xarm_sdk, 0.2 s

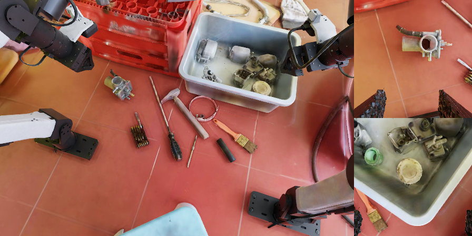R 345 -255 237, 26 28 -92, 56 -82 -10, 94. L 187 307 219, 32 -10 -94, -25 -97 1, 50. Camera -113 -59 728, 39 12 -91, 31 -95 1
right.set_servo_cartesian([345.5, -255.1, 237.1, -174.1, -21.7, 32.2])
right.set_gripper_position(850)
left.set_servo_cartesian([186.5, 307.4, 218.8, 179.1, -19.2, -14.2])
left.set_gripper_position(456)

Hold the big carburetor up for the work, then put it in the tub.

right.set_servo_cartesian([364.1, -216.6, 229.4, -172.0, -23.3, 41.2])
left.set_servo_cartesian([186.6, 295.8, 198.3, 179.7, -19.7, -13.7])
left.set_gripper_position(450)
